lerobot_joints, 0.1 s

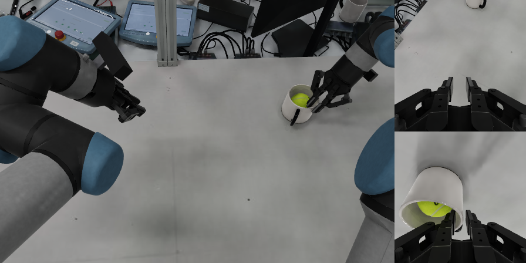R joints -203 -41 58 -82 -71 34, 713 -403 84, -25 46 -85, -88 -48 0, 17. L joints -209 -79 103 -141 -106 29, 591 84 267, 24 -46 -85, -88 -48 0, 21. Camera 188 -11 823, 51 -5 -86, -5 -100 3
{"right_j1.pos": -203.1, "right_j2.pos": -41.1, "right_j3.pos": 58.4, "right_j4.pos": -82.0, "right_j5.pos": -71.1, "right_j6.pos": 34.3, "right_grip.pos": 20, "left_j1.pos": -208.8, "left_j2.pos": -78.7, "left_j3.pos": 102.8, "left_j4.pos": -141.1, "left_j5.pos": -106.3, "left_j6.pos": 29.0, "left_grip.pos": 25}

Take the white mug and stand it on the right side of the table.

{"right_j1.pos": -203.1, "right_j2.pos": -41.1, "right_j3.pos": 58.4, "right_j4.pos": -82.0, "right_j5.pos": -71.1, "right_j6.pos": 34.3, "right_grip.pos": 24, "left_j1.pos": -208.8, "left_j2.pos": -78.7, "left_j3.pos": 102.8, "left_j4.pos": -141.1, "left_j5.pos": -106.3, "left_j6.pos": 29.0, "left_grip.pos": 25}
